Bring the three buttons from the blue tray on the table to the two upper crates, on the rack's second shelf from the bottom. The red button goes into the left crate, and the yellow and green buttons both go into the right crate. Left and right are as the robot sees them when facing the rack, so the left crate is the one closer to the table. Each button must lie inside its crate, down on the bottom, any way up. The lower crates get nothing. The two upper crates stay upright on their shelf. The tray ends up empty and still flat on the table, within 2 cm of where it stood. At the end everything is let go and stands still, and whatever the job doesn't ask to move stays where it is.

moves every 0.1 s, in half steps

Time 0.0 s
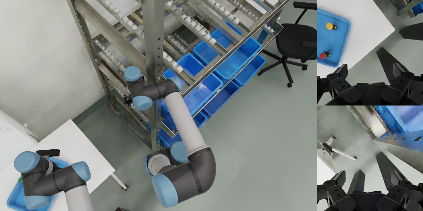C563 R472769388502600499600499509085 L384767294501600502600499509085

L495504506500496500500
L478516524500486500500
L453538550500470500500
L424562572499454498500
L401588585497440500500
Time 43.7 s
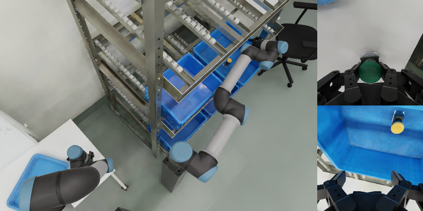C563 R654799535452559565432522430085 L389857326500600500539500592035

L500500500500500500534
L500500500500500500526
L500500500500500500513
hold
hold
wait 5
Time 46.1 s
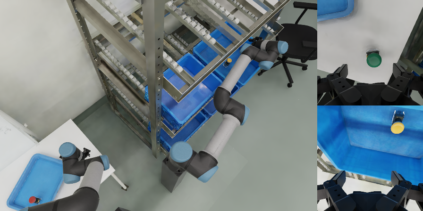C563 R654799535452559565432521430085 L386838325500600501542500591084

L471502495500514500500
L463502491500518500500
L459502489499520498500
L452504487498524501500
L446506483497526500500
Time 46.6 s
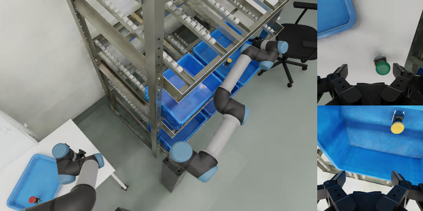C563 R654799535452559565432521430085 L377839323499600500556500583084

L441506480500530500500
L437504478499532498500
L433506473500534500500
L430508468499536498500
L427508465500536500500
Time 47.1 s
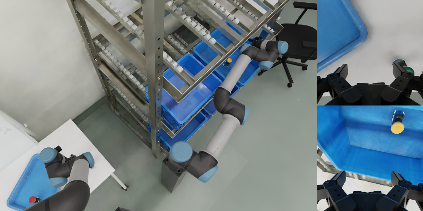C563 R654799535452559565432521430085 L364839318500600500573500568084

L426508461499538498500
L426508457500538500500
L425510452499540498500
L425510449500538500500
L425510447499538498500
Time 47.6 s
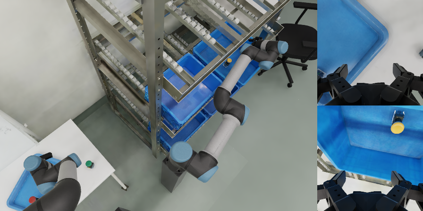C563 R654799535452559565432521430085 L345841307500600500592500540084

L429512441500538500500
L430512440499538498500
L434512438500538500500
L436510438499536498500
L442512436500536500500
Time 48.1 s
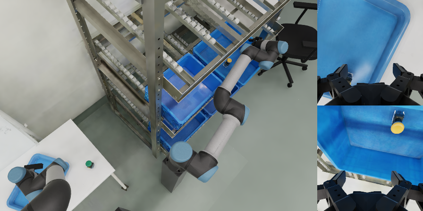C563 R654799535452559565432521430085 L329843293500600500599500512084

L446512438500534500500
L449512438500532500500
L455510442499528498500
L460510445499526498500
L465510449499524498500
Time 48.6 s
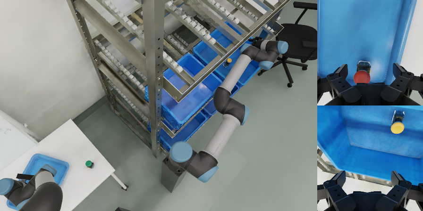C563 R654799535452559565432521430085 L319845280500600500599500488084

L472510454500522500500
L476508460500518500500
L483508468500514500500
L486506475499510498500
L493506485
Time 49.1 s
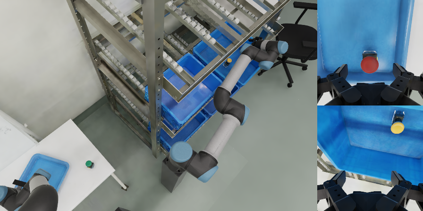C563 R654799535452559565432521430085 L314846273500600500597500476084

L497504492
L500504497
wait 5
R503494498502500499500
R514476492508500494500
R531450481515500486500
R547420466524498479500
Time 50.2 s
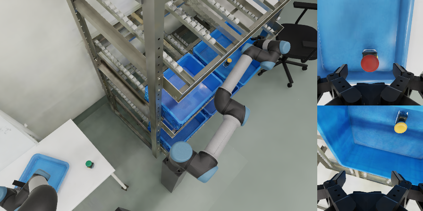C563 R656795533454558567433527431085 L314846272501600500597499476084

R559394452532498473500
R567366433539498465500
R570346415542498457500
R569328390546498449500
R565316368550498441500
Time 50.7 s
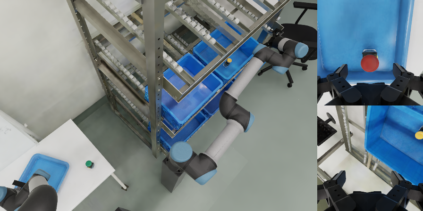C563 R671764517468547582447563443085 L314846272501600500597499476084

R552304345552498434500
R535300323552500427500
R512300303551502419500
R487308285549506413500
R460318273546508409500
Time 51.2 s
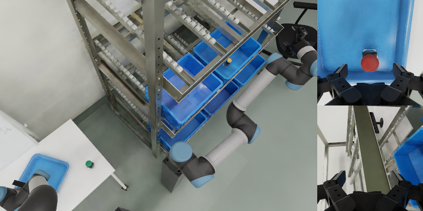C563 R678719477489522597497597477085 L314846272501600500597499476084

R431332262542510404500
R402352260538512399500
R376376262534514397500
R349400268533516396500
R330428282529520397500
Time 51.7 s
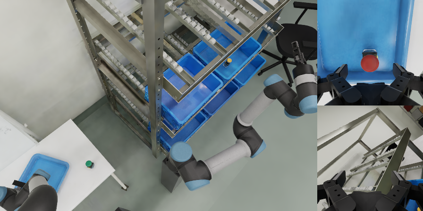C563 R655686423506493600568574501085 L314846272501600500597499476084

R315456299524522398500
R307480318518524400500
R305504338515524405500
R305526360513526409500
R314544381509524414500
